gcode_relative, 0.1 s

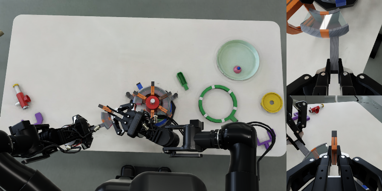R 328 159 161, 40 79 -47, 91 -38 14, 12. L 263 239 113, 26 -34 -90, -91 -39 -11, 15. Camera 140 29 1358, 21 1 -98, 5 -100 0

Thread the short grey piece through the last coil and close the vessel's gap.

T1 G91 G1 X0.2 Y-0.5 Z-0.5 A0.0 B0.0 C0.0 S0.0
T2 G91 G1 X2.7 Y2.3 Z0.5 A0.2 B-0.1 C-1.1 S0.0
